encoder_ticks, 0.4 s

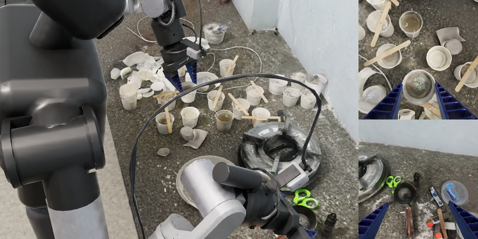R joints -9 -25 -18 -135 -35 85 -91, 437 -294 180, 79 13 -60, 18 -98 1, 103. L joints -15 61 -3 -108 79 78 128, 373 271 91, 25 -43 -87, -87 -50 0, 55. Camera 43 -738 979, 20 69 -70, 96 -28 0
1940,1766,1843,515,1651,3019,1018,103,1881,2738,2014,822,2942,2932,3500,55

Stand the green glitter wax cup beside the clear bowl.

1940,1766,1843,515,1651,3019,1018,103,1874,2746,2022,789,2945,2946,3471,42
